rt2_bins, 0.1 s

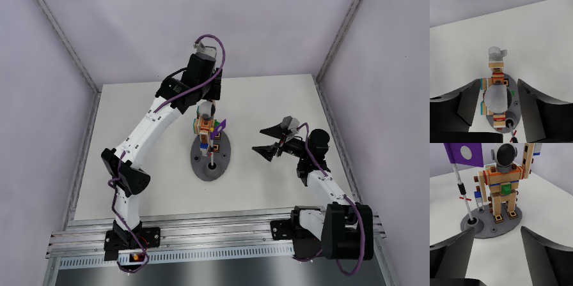R 277 -174 204, 49 87 0, 87 -49 -1, 76. L 424 0 321, 81 -25 -54, -27 -96 4, 59. Camera -179 4 974, 50 -2 -86, -6 -100 -1

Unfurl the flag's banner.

0 128 128 128 128 128 128 50 123 136 129 129 129 119 92
